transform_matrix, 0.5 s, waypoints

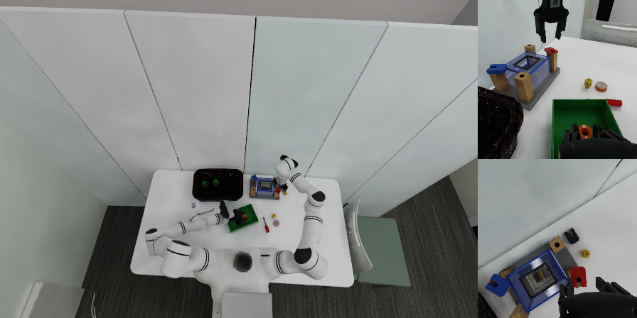R 453 -211 136, 12 -7 -99, -53 -85 0, 39. L 297 -11 66, 31 -71 -63, -92 -40 1, 23. Camera -141 22 1462, 50 1 -86, 3 -100 1
right matrix: 0.840 -0.530 0.115 0.453 -0.524 -0.848 -0.075 -0.211 0.138 0.003 -0.990 0.136; gripper: 0.039
left matrix: 0.258 -0.916 0.307 0.297 -0.574 -0.401 -0.714 -0.011 0.777 0.008 -0.629 0.066; gripper: 0.023

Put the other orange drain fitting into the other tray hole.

right matrix: 0.841 -0.529 0.115 0.453 -0.524 -0.848 -0.074 -0.211 0.136 0.002 -0.991 0.136
left matrix: 0.258 -0.917 0.304 0.298 -0.577 -0.398 -0.713 -0.011 0.775 0.008 -0.631 0.064; gripper: 0.000
